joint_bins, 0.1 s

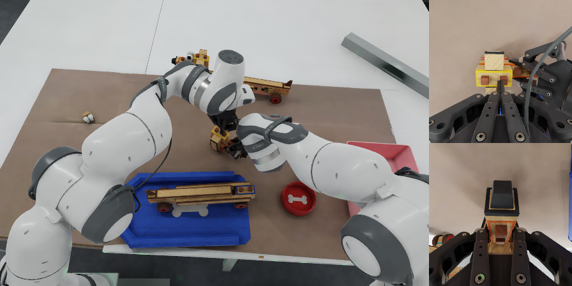R joints 26 15 6 -125 81 162 76, 543 -43 52, 30 57 -76, -89 46 -1, 32. L joints -48 30 10 -80 -5 107 -8, 555 -13 134, -3 2 -100, -46 -89 0, 0. Camera 0 -1 975, 51 1 -86, 6 -100 2

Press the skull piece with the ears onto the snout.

128 128 128 128 127 127 129 153 128 128 128 128 128 128 128 2
